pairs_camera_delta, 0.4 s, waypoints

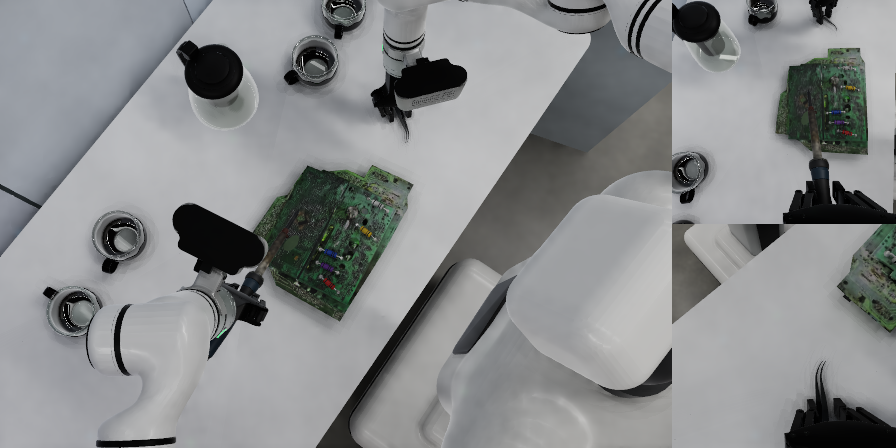R 106 -188 1074, 5 37 93, -97 26 -5, 23. L -122 94 837, 11 0 99, 90 43 -10, 19. Camera 1024, 0 -21 -98

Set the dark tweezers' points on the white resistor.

R: position x=-1 y=+2 z=+0 rotation rx=-0.1 ry=-0.5 rz=+0.1 grip=-23 | L: position x=+0 y=+0 z=+0 rotation rx=+0.1 ry=+0.0 rz=-0.1 grip=-19
